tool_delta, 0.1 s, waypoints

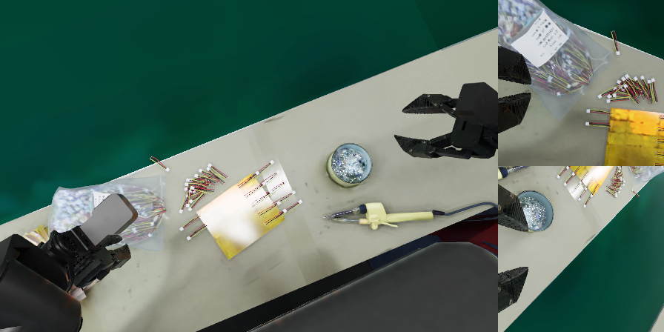R 276 837 217, -58 77 25, 33 -6 94, 46. L -240 901 5, 15 98 13, 66 0 -75, 12. Camera 995, 0 99 17, 100 0 0

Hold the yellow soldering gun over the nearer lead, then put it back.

R440431483517488481499 L487494492501500500499
